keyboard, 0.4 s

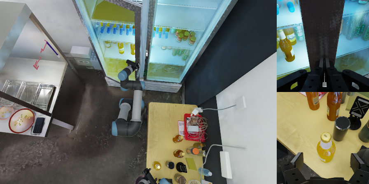R 119 1400 -172, 48 82 32, 55 0 -83, 75. L -18 1258 805, 41 50 76, 88 0 -48, 1. Camera 1695, 0 93 37, 100 0 0

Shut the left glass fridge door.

L> d19 w39 i1 q2 l1 x1
